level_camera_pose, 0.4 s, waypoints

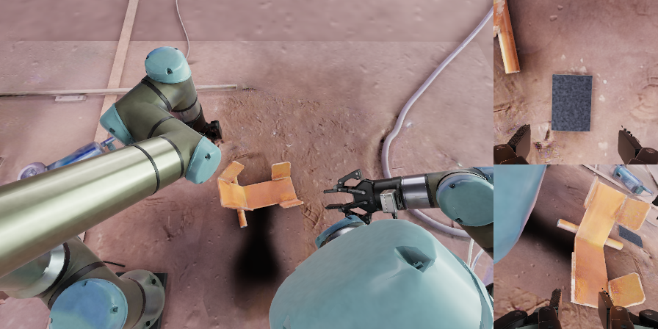R 219 631 177, -77 63 10, -22 -41 88, 38. L -149 636 353, 0 100 2, -100 0 -3, 83. Camera 746, -1 91 41, 100 1 0
R555658294423563510478459588038 L463659338500600502400500497083

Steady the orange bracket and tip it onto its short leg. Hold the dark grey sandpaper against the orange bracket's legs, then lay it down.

R539672296414551505481459589038 L464680338500600500400500497083
